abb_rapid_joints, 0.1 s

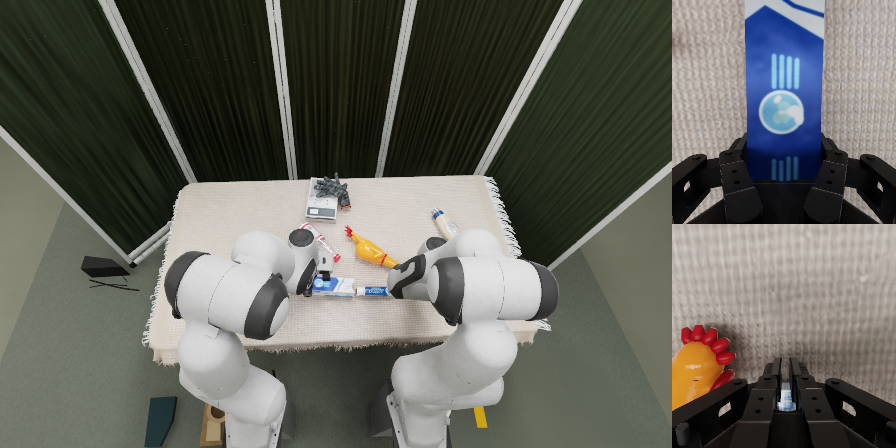R joints -4 3 -1 -165 2 168 38, 348 -283 35, 0 1 -100, -100 0 0, 8. L joints -25 4 1 -157 -5 161 27, 367 90 56, 0 -3 -100, -100 2 0, 52. Camera -148 38 1245, 54 -4 -84, -3 -100 3
T_ROB_R: MoveAbsJ [-4.1,3.2,-1.3,-164.6,1.9,167.8,37.8], vmax, fine, tool0;
T_ROB_R: g_MoveTo 8.2;
T_ROB_L: MoveAbsJ [-24.5,4.5,0.7,-156.6,-5.2,161.5,27.0], vmax, fine, tool0;
T_ROB_L: g_MoveTo 52.1;

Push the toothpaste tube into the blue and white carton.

T_ROB_R: MoveAbsJ [-4.0,7.1,-1.2,-162.6,1.9,169.6,37.7], vmax, fine, tool0;
T_ROB_R: g_MoveTo 8.1;
T_ROB_L: MoveAbsJ [-25.4,3.7,1.0,-158.2,-2.5,162.6,22.9], vmax, fine, tool0;
T_ROB_L: g_MoveTo 12.0;
